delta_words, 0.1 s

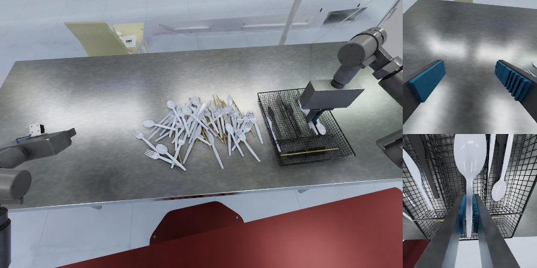R 390 574 398, 1 100 -4, 100 -1 4, 9. L -466 531 311, -16 68 71, 97 -1 23, 74. Base. Head -11 60. Camera 657, -1 86 51, 100 1 0

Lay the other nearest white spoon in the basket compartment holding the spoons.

R right 40 down 7 away 23 ccw 1 tipleft 1 close 9 L right 0 tipaway 0 B500500500 E501500
